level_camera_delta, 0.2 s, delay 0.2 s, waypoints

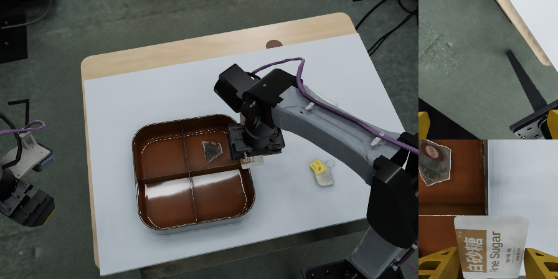R 91 746 319, -2 100 2, 99 2 16, 48. L -352 682 194, 0 100 -1, 88 0 -48, 92. Camera 852, 0 91 42, 100 0 0

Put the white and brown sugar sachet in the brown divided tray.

R445502468497502498487 L499501501500500500501
